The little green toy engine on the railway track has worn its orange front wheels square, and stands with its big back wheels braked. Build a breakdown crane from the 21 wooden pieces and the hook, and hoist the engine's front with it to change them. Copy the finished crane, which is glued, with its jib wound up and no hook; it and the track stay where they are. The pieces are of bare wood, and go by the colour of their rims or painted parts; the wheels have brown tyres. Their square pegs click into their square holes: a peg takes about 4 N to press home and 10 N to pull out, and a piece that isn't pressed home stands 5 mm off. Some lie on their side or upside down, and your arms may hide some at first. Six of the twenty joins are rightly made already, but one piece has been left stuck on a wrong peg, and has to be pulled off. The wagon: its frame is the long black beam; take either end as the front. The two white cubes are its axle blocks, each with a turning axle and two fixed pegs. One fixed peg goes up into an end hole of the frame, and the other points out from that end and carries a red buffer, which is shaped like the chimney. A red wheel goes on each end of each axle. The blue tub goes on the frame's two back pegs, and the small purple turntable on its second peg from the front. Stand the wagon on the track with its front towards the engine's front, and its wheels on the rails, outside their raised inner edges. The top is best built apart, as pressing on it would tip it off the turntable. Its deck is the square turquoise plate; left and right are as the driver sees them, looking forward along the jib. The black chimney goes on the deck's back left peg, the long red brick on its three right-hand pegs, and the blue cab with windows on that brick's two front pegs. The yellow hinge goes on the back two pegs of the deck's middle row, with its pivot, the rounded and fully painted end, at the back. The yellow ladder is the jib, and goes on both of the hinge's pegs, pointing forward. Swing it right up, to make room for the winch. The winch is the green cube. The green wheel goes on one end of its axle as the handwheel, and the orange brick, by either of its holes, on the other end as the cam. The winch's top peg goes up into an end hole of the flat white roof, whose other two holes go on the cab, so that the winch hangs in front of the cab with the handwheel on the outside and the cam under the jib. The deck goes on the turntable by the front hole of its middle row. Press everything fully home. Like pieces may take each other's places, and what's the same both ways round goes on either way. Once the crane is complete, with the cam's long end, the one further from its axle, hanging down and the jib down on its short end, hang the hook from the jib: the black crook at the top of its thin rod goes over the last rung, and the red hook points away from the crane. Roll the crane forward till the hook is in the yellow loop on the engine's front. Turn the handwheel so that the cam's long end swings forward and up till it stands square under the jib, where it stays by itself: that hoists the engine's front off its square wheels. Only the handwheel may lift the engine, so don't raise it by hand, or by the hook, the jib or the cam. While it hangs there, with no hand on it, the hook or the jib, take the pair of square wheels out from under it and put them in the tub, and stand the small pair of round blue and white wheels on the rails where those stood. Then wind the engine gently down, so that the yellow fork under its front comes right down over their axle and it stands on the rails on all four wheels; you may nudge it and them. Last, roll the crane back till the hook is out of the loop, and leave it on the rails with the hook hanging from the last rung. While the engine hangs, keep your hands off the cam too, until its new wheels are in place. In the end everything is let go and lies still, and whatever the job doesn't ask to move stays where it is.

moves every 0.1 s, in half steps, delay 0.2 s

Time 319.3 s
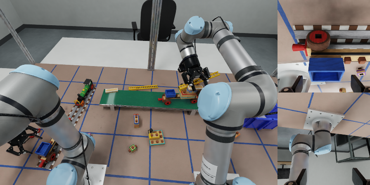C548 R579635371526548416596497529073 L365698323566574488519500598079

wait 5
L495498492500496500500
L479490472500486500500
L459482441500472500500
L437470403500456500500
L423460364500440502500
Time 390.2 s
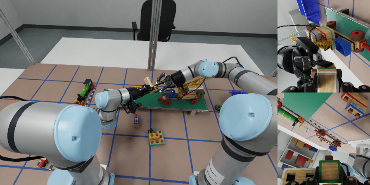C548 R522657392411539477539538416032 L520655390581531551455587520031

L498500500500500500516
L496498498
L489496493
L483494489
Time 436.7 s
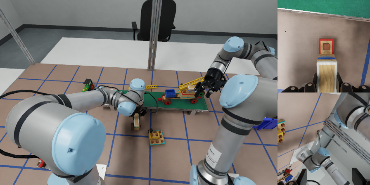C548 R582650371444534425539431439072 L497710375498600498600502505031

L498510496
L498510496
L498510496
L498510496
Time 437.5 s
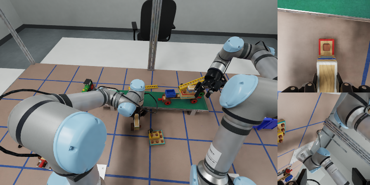C548 R582650371444534425539431439072 L497711376498600499600502505031

L498504496
L498504496
L498504496
L498504496
L498504496
L498504496
L497504494
L497504494
L497504494
L497504494
L497504494
L498502498498500500516
L500500500500500500516
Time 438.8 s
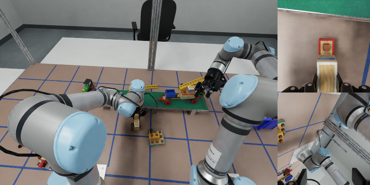C548 R582650371444534425539431439072 L497711376498600499600502505031

L500500500500500500516
L500500500500500500516
L500498500500500500516
L500496500
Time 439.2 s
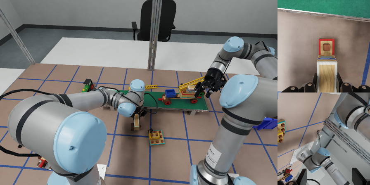C548 R582650371444534425539431439072 L497711376498600499600502505038

L500484500
L500472500
L500468500
L500462500
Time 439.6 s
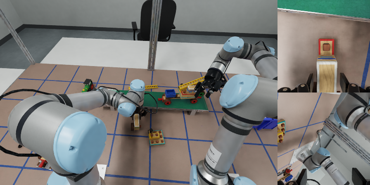C548 R582650371444534425539431439072 L497710376498600499600502505047

L500458500
L500462500
L500460500500500500525
L500458500500500500525
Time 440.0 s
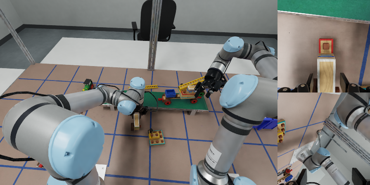C548 R582650371444534425539431439072 L497706376498600499600502505047

L500460500500500500525
L500468498500500500525
L498478498500500500515
L498488498
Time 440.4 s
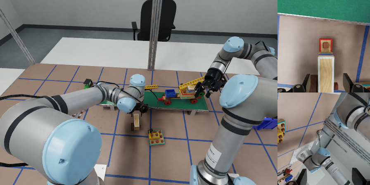C548 R582650371444534425539431439072 L497702376498600499600502505064

L498494498
hold
hold
hold
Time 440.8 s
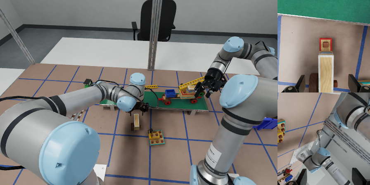C548 R582650371444534425539431439072 L497700376498600499600502505072

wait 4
L500478518500508500500
L499428552500524500500
L494378585500542502500
L490362591498546502500
L490388571498538502500
L492426547498526502500
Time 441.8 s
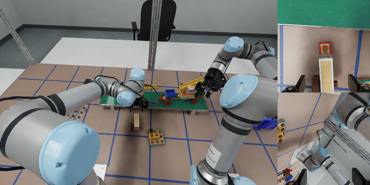C548 R582650371444534425539431439072 L496693381498600499600502497072

L496460524500514500500
L499480512500506500500
L501492506
L500496504
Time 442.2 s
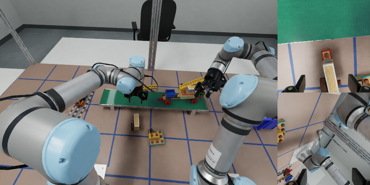C548 R582650371444534425539431439072 L495682387497600499599502484072

hold
hold
hold
hold
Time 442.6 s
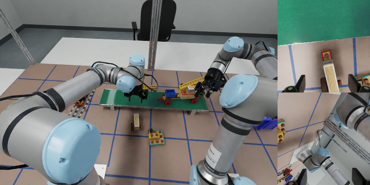C548 R582650371444534425539431439072 L495681388498600499599502483072

L500502504500502500500
L501504514500508500500
L503506532500516500500
L503508554500526500500
L503512578498536502500
L503516600498546502500
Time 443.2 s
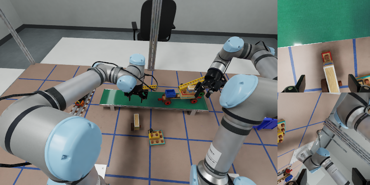C548 R582650371444534425539431439072 L496681390497600499598502480072

L501524620498556502500
L498532635498564502500
L495540647498570502500
L492548657496574502500
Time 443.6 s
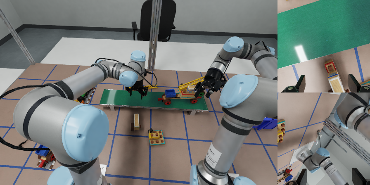C548 R582650371444534425539431439072 L496683401497600499593503463072

L489556664496578502500
L485564666496580502500
L481572664496582502500
L476576659496580504500
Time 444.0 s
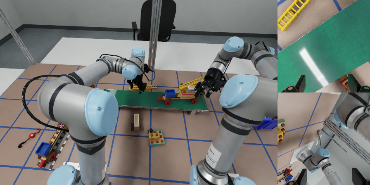C548 R582650371444534425539431439072 L496689419496600499578503437072

L474580651496578504500
L473580641496574504500
L471578627496568502500
L472574613496562502500
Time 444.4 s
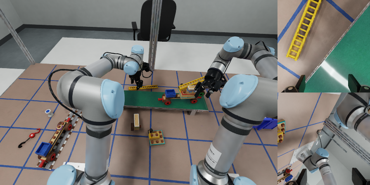C548 R582650371444534425539431439072 L493697438494600499553502415072

L474566595496552502500
L479554576496542502500
L485540554498530502500
L489526533498520500500
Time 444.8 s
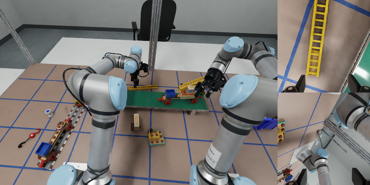C548 R582650371444534425539431439072 L490706452493600499529501404072

L494516519500512500500
L497508510500506500500
L498504504
hold
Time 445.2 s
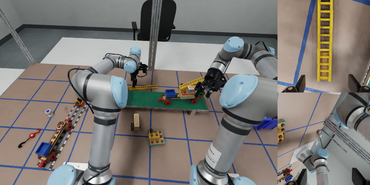C548 R582650371444534425539431439072 L489710457492600499519500402072

hold
hold
L498512500500500500479
L498524500500500500479
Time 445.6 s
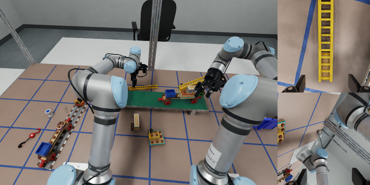C548 R582650371444534425539431439072 L488710458492600499518500402072

L498530500500500500479
L496538498
L496542498500500500489
L496538498
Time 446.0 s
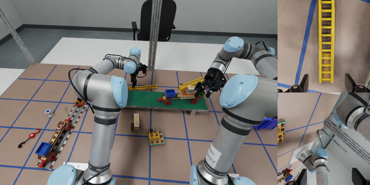C548 R582650371444534425539431439072 L488712458492600499518501402057

L498540498
L498540498
L498540496
L498530496
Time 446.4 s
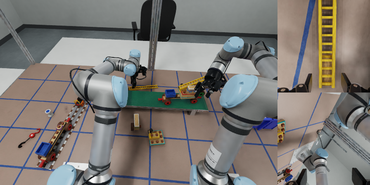C548 R582650371444534425539431439072 L488717458492600500518501402051

L498526496
L498522498
L498518498
L498516498
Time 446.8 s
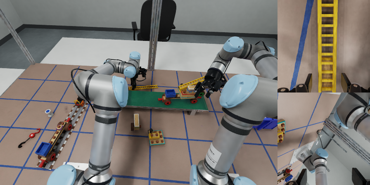C548 R582650371444534425539431439072 L488720458492600500518501402051

L500512498498500500460
L500508498498500500460
L500506498498500500460
hold
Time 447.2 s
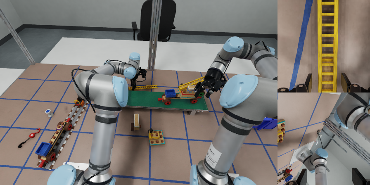C548 R582650371444534425539431439072 L487722458492600499518501402051

L500500500500500500460
L500500498500500500469
L500500498500500500469
L500500498500500500469
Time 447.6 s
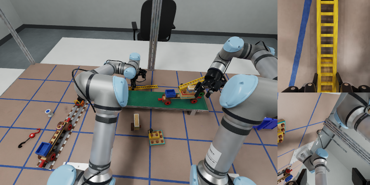C548 R582650371444534425539431439072 L487723458492600499518500402031

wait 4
L500494500
L500488500
L500476500
L502464500
L502464502
L502458502
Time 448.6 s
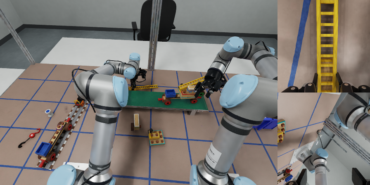C548 R582650371444534425539431439072 L487723457492600498518500402031

L502456502
L502462502
L502470502
L502480502
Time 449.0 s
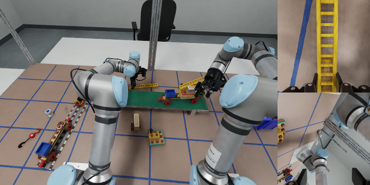C548 R582650371444534425539431439072 L487718457492600498518500402031

L502486502
L502490502
L502492502
L502494502
